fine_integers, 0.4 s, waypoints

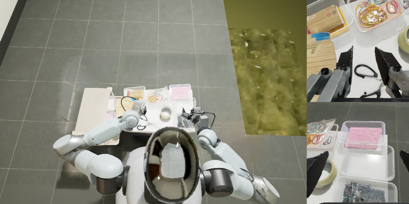R 417 -198 221, 80 15 -58, 16 -99 -3, 92. L 428 118 175, 54 -16 -83, -34 -94 -4, 30. Camera 43 46 1288, 35 0 -94, 3 -100 1
41678,-19771,22122,-26981,-2025,-13829,9220,42837,11817,17464,28986,-5192,8990,2970

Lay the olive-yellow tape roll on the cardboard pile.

41678,-19771,22122,-26981,-2025,-13829,9220,45159,2540,11863,29780,-8978,3005,2933
